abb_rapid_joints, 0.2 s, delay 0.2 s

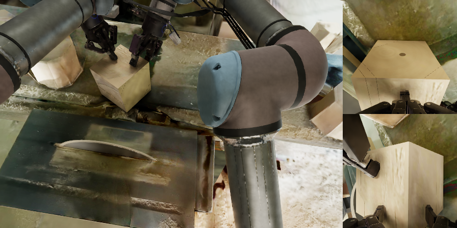R joints 99 -38 48 -71 -60 137, 646 21 118, -50 43 -75, 52 -55 -65, 68. L joints 70 -47 62 -90 -121 118, 663 105 144, -38 -41 -83, 73 -68 0, 1. Camera 77 -4 760, 49 -9 -87, -10 -99 5
T_ROB_R: MoveAbsJ [99.0,-37.9,47.9,-71.1,-60.0,136.9], vmax, fine, tool0;
T_ROB_R: g_MoveTo 68.3;
T_ROB_L: MoveAbsJ [70.0,-47.5,61.8,-89.9,-120.6,117.6], vmax, fine, tool0;
T_ROB_L: g_MoveTo 0.8;

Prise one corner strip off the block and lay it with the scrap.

T_ROB_R: MoveAbsJ [99.0,-37.5,46.9,-70.0,-60.2,137.0], vmax, fine, tool0;
T_ROB_R: g_MoveTo 27.9;
T_ROB_L: MoveAbsJ [70.0,-47.5,61.8,-90.1,-120.7,117.6], vmax, fine, tool0;
T_ROB_L: g_MoveTo 0.0;
